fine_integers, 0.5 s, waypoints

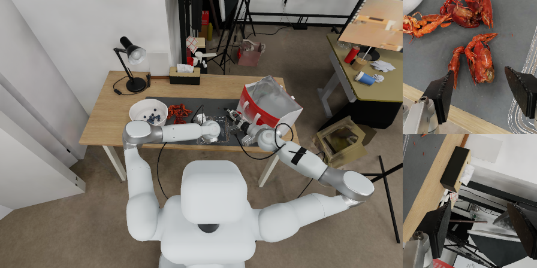R 590 -119 266, 80 54 -25, 6 35 93, 59. L 590 83 69, 46 37 -81, 41 -90 -17, 51. Camera -148 37 1151, 56 -2 -83, 0 -100 2
58997,-11883,26604,7167,19169,12841,5909,59000,8326,6904,-26929,-5099,-7901,5131

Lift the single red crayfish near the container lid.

59159,-12146,26621,7219,19091,12962,5964,60440,8888,2862,-26964,-4884,-7905,5027
